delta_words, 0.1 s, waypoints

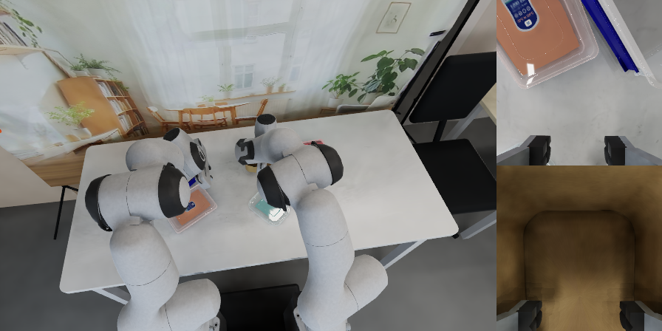R 48 1117 760, -1 100 0, 18 0 98, 59. L -186 1056 663, 34 94 4, -20 3 98, 41. Camera 1182, -2 83 55, 100 2 0

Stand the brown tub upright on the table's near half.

R up 2 near 2 tipaway 0 open 6 L right 1 tipaway 0 open 1
